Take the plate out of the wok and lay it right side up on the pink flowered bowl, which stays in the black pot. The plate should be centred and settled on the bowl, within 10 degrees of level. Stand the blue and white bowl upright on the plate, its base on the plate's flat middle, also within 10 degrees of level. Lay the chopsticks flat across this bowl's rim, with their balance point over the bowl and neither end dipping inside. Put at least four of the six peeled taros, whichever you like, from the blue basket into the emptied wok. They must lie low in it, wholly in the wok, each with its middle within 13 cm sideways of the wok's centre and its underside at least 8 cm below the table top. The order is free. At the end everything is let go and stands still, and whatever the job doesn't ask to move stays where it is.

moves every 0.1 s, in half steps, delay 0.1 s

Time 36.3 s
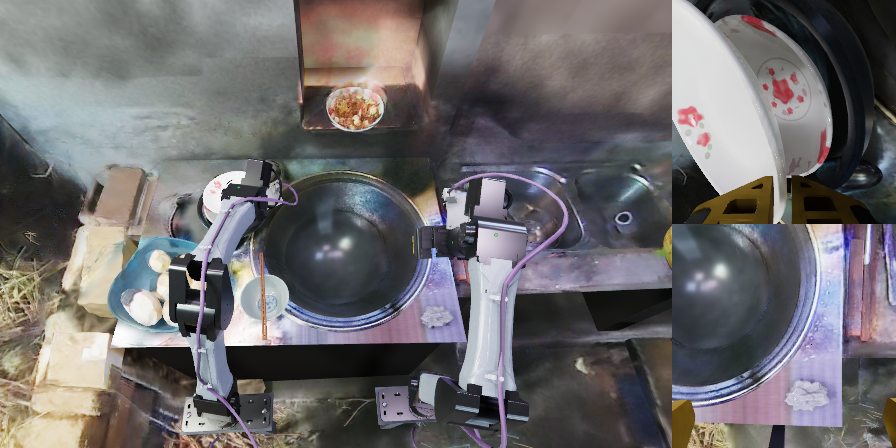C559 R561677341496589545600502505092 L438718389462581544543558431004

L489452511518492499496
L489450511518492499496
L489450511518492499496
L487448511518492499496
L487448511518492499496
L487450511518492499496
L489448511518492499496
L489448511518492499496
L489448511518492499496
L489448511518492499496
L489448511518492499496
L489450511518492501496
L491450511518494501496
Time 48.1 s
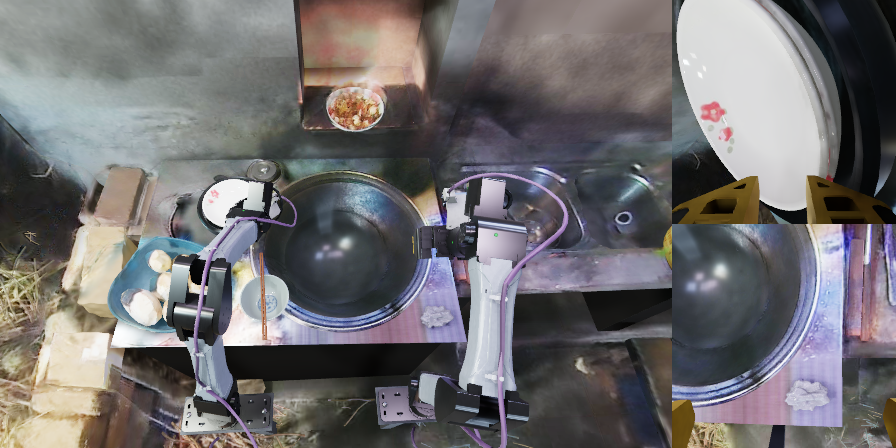C559 R561677341496589545600502505092 L434727389452570554539571442019

L534490416478496498500
L534466400478494498500
L526402398491484491500
L515348403505474484500
L488346417514460473507
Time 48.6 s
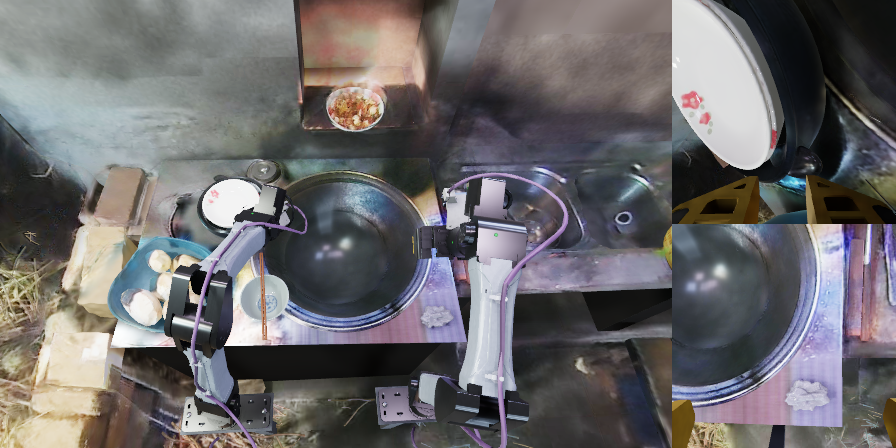C559 R561677341496589545600502505092 L442721377454575548540566436019

L469362433519450461507
L445420436511442457509
L430468439502438454506
L424494440500438452509
L430496445502438450506
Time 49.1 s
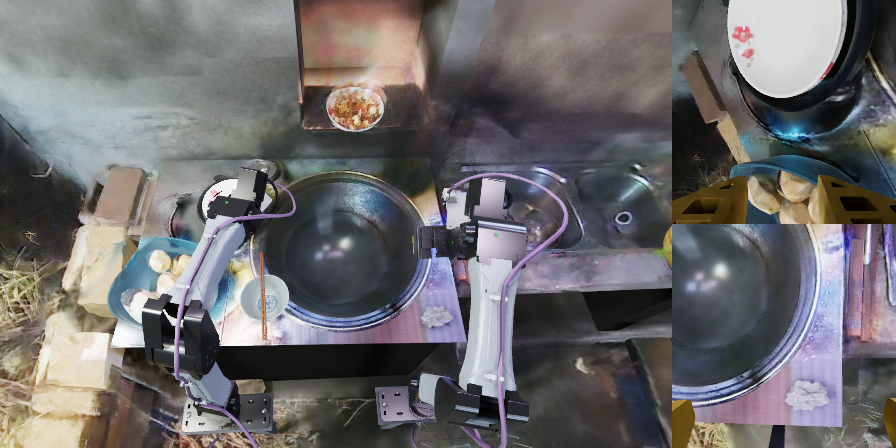C559 R561677341496589545600502505092 L434701370455577544568562461032

L434492449506440448509
L437484453508438448506
L441488457508438448509
L443492458506438448506
L443506460502438446509
